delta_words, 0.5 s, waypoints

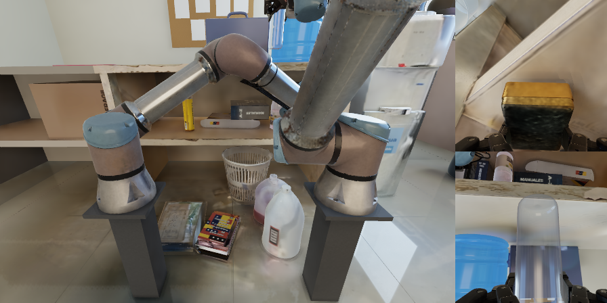R 187 -185 859, -7 31 95, -100 0 -7, 53. L 480 302 1039, 44 77 47, -73 0 69, 59. Camera 333, 0 38 92, 100 1 0

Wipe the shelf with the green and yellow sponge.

R up 1 away 1 ccw 1 close 40 L down 8 tipaway 0 close 40
